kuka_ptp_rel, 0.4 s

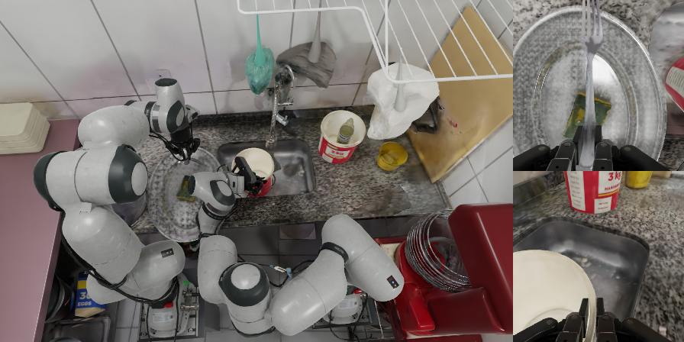R joints -59 -78 112 -122 31 121 97, 407 -67 184, 30 -74 -60, -92 -40 3, 13. L joints 19 9 -27 -127 3 124 -14, 483 236 291, -19 1 -98, 5 -100 -2, 17. Camera -194 -17 1358, 48 -2 -87, -6 -100 -1

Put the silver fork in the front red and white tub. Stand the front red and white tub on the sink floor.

R: PTP_REL {A1 -0.59, A2 -0.84, A3 1.29, A4 0.75, A5 0.64, A6 0.69, A7 0.67}
R: GRIP(0.0)
L: GRIP(0.2)
